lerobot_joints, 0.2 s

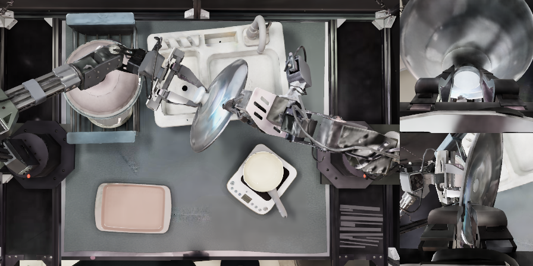R joints -9 -17 11 -14 53 110, 112 -66 335, 30 64 -71, -30 -64 -71, 2. L joints 38 12 23 -103 64 120, 145 -7 257, -43 -90 -4, 90 -43 -8, 32. Camera 48 -4 959, 2 -1 -100, 0 -100 1
{"right_j1.pos": -9.5, "right_j2.pos": -17.3, "right_j3.pos": 11.2, "right_j4.pos": -14.4, "right_j5.pos": 53.2, "right_j6.pos": 109.7, "right_grip.pos": 4, "left_j1.pos": 38.3, "left_j2.pos": 12.2, "left_j3.pos": 23.0, "left_j4.pos": -103.0, "left_j5.pos": 63.9, "left_j6.pos": 119.9, "left_grip.pos": 57}

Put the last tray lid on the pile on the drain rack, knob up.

{"right_j1.pos": -9.4, "right_j2.pos": -17.2, "right_j3.pos": 11.1, "right_j4.pos": -14.4, "right_j5.pos": 53.2, "right_j6.pos": 110.0, "right_grip.pos": 75, "left_j1.pos": 38.4, "left_j2.pos": 12.3, "left_j3.pos": 22.8, "left_j4.pos": -102.9, "left_j5.pos": 63.9, "left_j6.pos": 119.8, "left_grip.pos": 0}
